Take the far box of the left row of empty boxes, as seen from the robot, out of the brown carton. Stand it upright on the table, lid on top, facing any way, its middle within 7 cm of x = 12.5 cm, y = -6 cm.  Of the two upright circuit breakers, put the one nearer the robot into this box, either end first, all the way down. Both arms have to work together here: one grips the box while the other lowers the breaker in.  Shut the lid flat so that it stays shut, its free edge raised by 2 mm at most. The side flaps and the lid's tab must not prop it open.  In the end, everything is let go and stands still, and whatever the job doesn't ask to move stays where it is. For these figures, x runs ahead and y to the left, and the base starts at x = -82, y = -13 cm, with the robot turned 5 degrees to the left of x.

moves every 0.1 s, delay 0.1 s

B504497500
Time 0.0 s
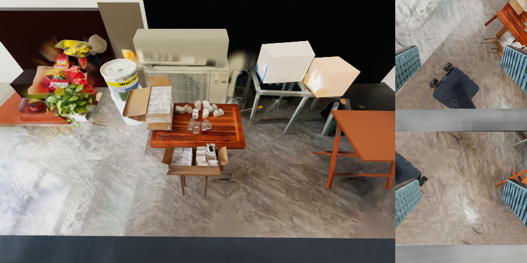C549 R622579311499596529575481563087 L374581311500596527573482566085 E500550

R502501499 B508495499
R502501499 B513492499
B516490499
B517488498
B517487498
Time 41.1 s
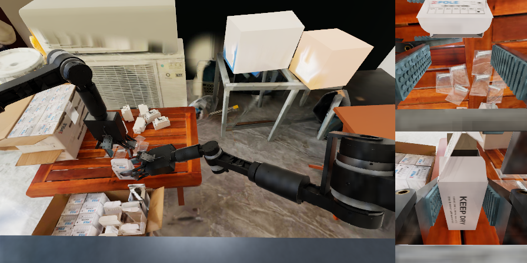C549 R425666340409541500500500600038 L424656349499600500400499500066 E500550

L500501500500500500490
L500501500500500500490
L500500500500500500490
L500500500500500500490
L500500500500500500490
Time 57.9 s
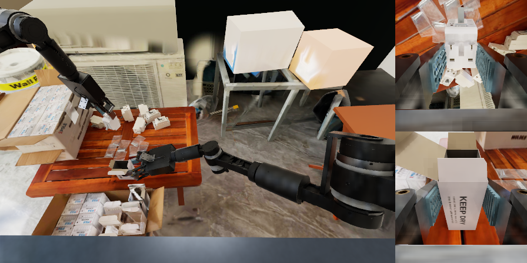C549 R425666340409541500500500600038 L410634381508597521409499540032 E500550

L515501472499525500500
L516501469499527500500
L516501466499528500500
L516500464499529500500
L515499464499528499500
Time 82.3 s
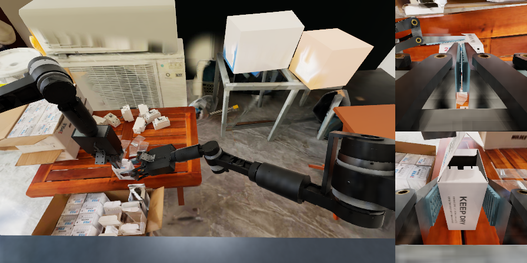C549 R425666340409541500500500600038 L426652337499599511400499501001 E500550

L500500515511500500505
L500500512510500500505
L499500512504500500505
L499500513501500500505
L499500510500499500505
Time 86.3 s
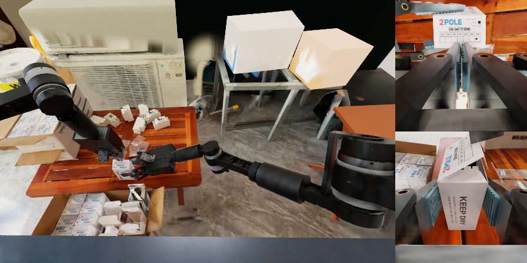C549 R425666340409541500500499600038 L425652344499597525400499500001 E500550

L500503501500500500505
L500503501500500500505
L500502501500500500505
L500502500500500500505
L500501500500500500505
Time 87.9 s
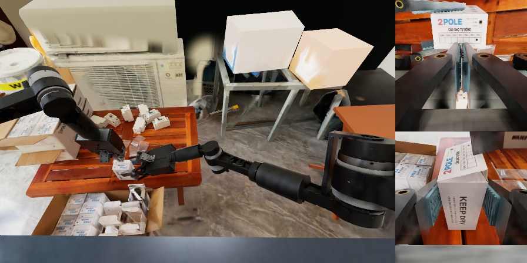C549 R425666340409541500500499600038 L425654345499597525400499500001 E500550

L501502500500500500505
L500503501500500500505
L500502500500500500505
L500502500500500500505
L500503501500500500505
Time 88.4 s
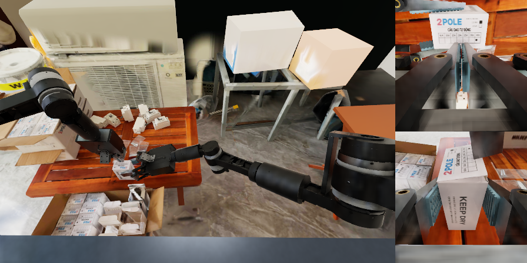C549 R425666340409541500500499600038 L425655345499597525400499500001 E500550

L500502500500500500505
L500502500500500500505
L500503500500500499505
L500502500500500499505
L500502501499500500505
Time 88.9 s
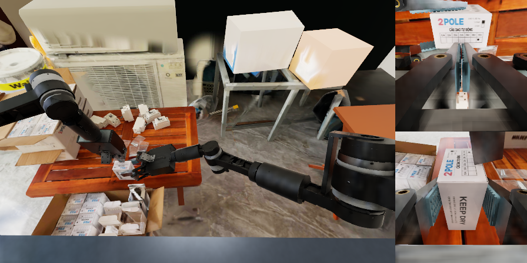C549 R425666340409541500500499600038 L426656346500597526400500500001 E500550

L500503501499500500505
L500502500500500500505
L500500500500500500505
L500500500500500500505
L500500500500500500505
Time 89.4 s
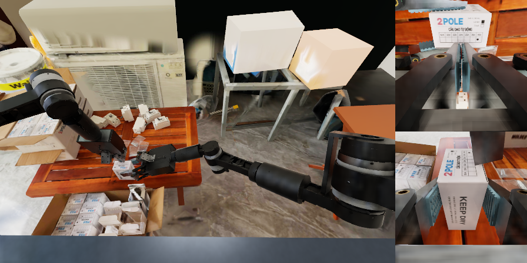C549 R425666340409541500500500600038 L426656346500597525400500500001 E500550

L500499499500500500505
L500498499500500500505
L500499500500500500505
L500500500500500500505
L500500500500500500505
L500483497500500500505
L500467494500500500505
L500461494500500500505
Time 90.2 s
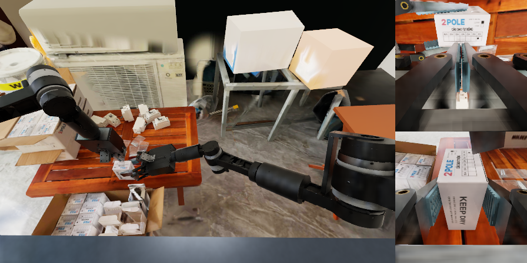C549 R425666340409541500500499600038 L426652345500597525400500500001 E500550

L500460494500500500505
L500477497500500500505
L500494500500500500505
L500500500500500500505
L500501500500500500505
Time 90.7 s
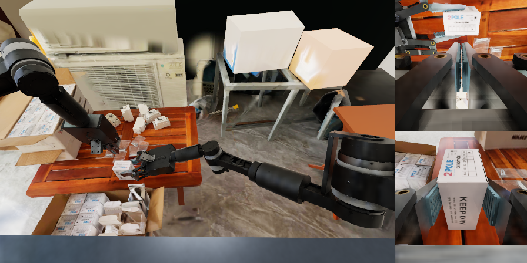C549 R425666340409541500500500600038 L426639343500597525400500500001 E500550

R499500500500500500525 L500501500500500500505
R500501500500500500525 L500500500500500500505
R500500500500500500519 L500500500500500500505
L500501500500500500505
L500501500500500500505
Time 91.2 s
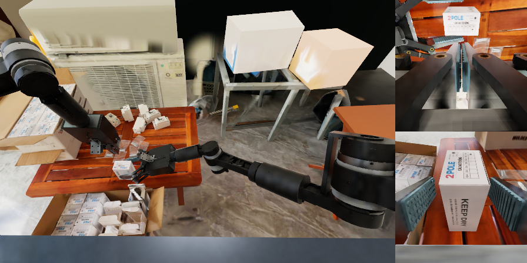C549 R425666340409541500500499600061 L426639343500597525400500500001 E500550

L500500500500500500505
L500500499500500500505
L500500500500500500505
L501500500500500500505
R511488500 L501501500500500500505
R521476500 L500501500500500500505
R530473504 L500500500500500500505
R530473504 L500500500500500500505
R528472502 L500501500500500500505
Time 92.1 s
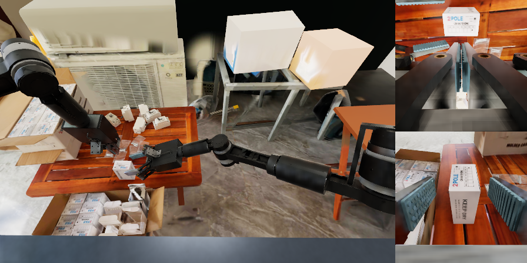C549 R433656339409541500500500600061 L426639343500597525400500500001 E500550

R528472503 L500501500500500500505
R516484503 L500500500500500500505
R505496502 L500500500500500500505
R501500500 L500500500500500500505
L500501500500500500505
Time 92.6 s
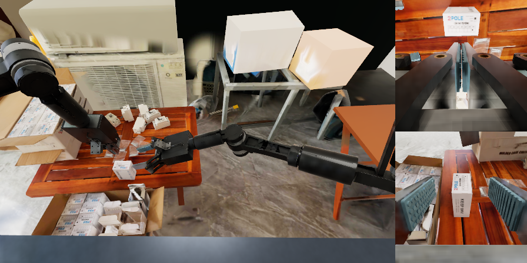C549 R441647340409541500500499600061 L426639343500597525400500500001 E500550

L500501500500500500505
L500500500500500500505
L500500500500500500505
L500501500500500500505
L500500500500500500505
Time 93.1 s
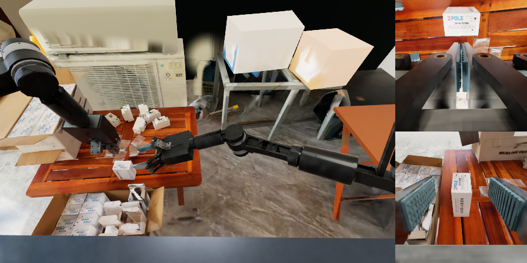C549 R441647340409541500500499600061 L426639343500597525400500500001 E500550

L500500500500500500505
L500501500500500500505
L500501500500500500505
L500500500500500500505
L500500500500500500505
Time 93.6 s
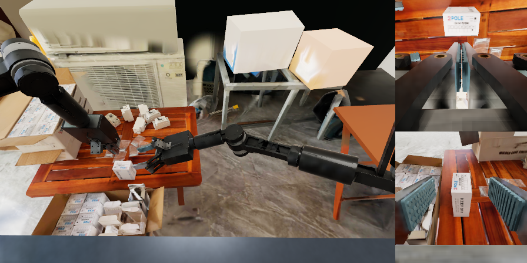C549 R441647340409541500500499600061 L426639343500597525400500500001 E500550

L500500500500500500505
L499501500500500500505
L499501500500500500505
done
